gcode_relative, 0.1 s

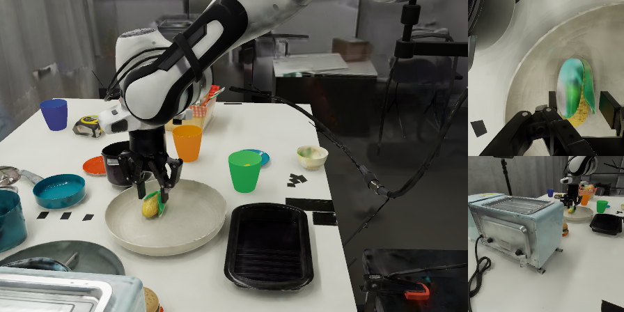R 620 -361 44, -1 0 -100, -96 27 1, 50. Camera 413 460 566, 4 -89 -46, -100 -4 0

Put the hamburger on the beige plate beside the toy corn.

G91 G1 X0.3 Y1.0 Z12.7 A0.0 B0.0 C0.0 S53.6
